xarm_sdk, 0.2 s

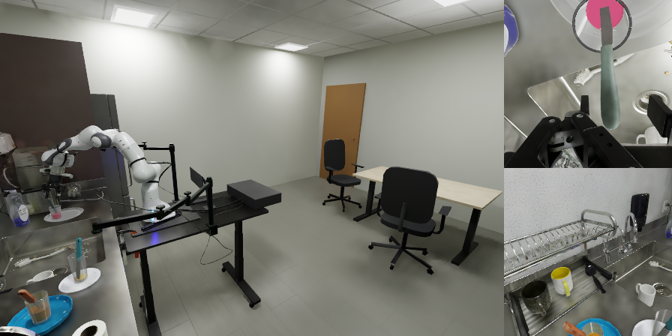R 569 -408 357, 28 25 -93, -88 44 -15, 60. Camera 267 1637 984, -54 -80 -26, -83 56 0
arm.set_servo_cartesian([568.6, -407.6, 357.5, -171.0, 20.1, -113.5])
arm.set_gripper_position(580)

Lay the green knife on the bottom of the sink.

arm.set_servo_cartesian([579.7, -408.2, 337.9, -170.2, 20.0, -113.0])
arm.set_gripper_position(566)
